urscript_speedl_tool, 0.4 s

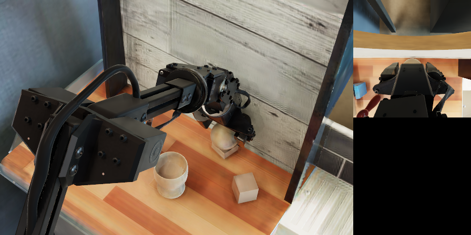R 72 618 479, 22 93 30, 82 0 -58, 55. Camera 672, 0 78 63, 100 0 0

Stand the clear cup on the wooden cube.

speedl(in_tool([-0.026, -0.023, -0.087, 0.05, -0.23, -0.29]), a=5)
rq_move(0)
